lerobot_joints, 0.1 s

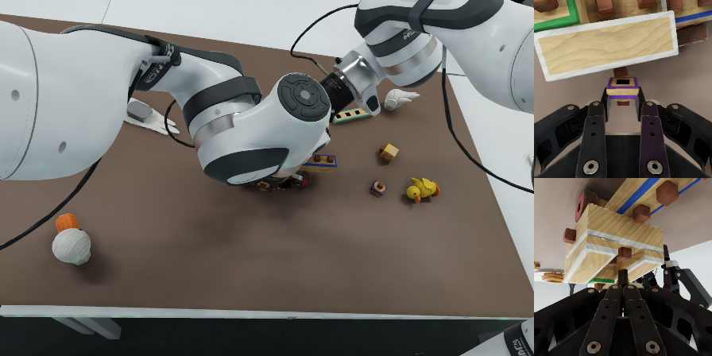R joints 6 16 4 -110 48 95 47, 468 -126 143, -45 67 -58, -83 -56 0, 0. L joints -48 14 -13 -114 19 134 -59, 382 -92 87, 21 -1 -98, -17 -98 -3, 31. Camera 8 11 714, 52 -15 -84, -2 -99 16
{"right_j1.pos": 6.0, "right_j2.pos": 15.9, "right_j3.pos": 3.6, "right_j4.pos": -110.5, "right_j5.pos": 47.9, "right_j6.pos": 95.5, "right_j7.pos": 47.1, "right_grip.pos": 0, "left_j1.pos": -47.6, "left_j2.pos": 14.3, "left_j3.pos": -12.9, "left_j4.pos": -114.4, "left_j5.pos": 18.9, "left_j6.pos": 134.2, "left_j7.pos": -58.7, "left_grip.pos": 35}

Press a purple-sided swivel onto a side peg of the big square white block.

{"right_j1.pos": 5.9, "right_j2.pos": 15.7, "right_j3.pos": 3.7, "right_j4.pos": -110.5, "right_j5.pos": 47.8, "right_j6.pos": 95.6, "right_j7.pos": 47.2, "right_grip.pos": 0, "left_j1.pos": -47.6, "left_j2.pos": 13.7, "left_j3.pos": -12.9, "left_j4.pos": -115.0, "left_j5.pos": 19.0, "left_j6.pos": 134.3, "left_j7.pos": -58.9, "left_grip.pos": 0}
